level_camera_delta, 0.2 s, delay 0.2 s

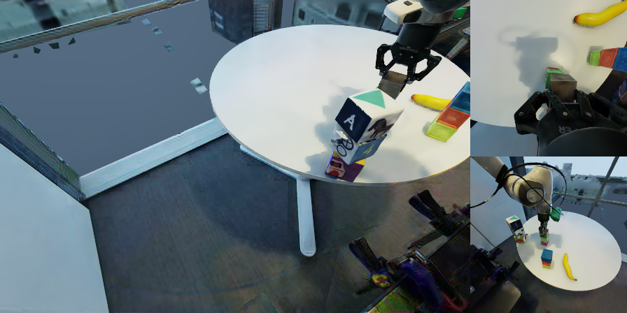R 415 395 550, 1 100 -2, 74 -3 -67, 49. Camera 539, -5 78 62, 100 6 0

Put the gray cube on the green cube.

R495503508502502502460
